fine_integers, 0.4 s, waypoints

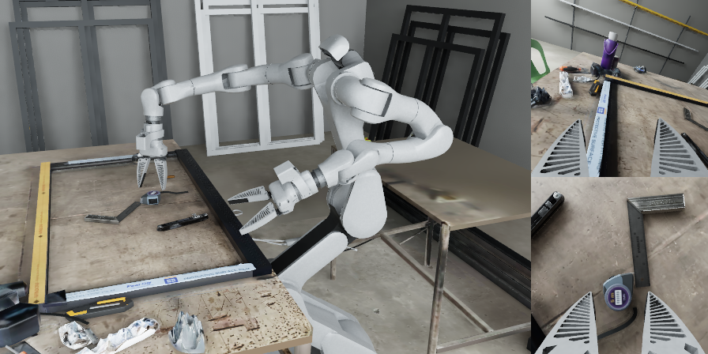R 462 -341 72, 8 15 -98, 89 -46 0, 88. L 213 256 187, 92 -1 -39, 12 -94 30, 119. Base. Camera 399 1692 832, -17 -92 -34, -98 18 0
46247,-34067,7234,-26034,-15796,-2306,8753,21259,25612,18720,24360,4045,16183,11875,0,0,0

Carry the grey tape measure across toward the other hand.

45758,-34116,3381,-25987,-15746,-2173,8950,21254,25610,18739,24355,4047,16186,11875,0,0,1
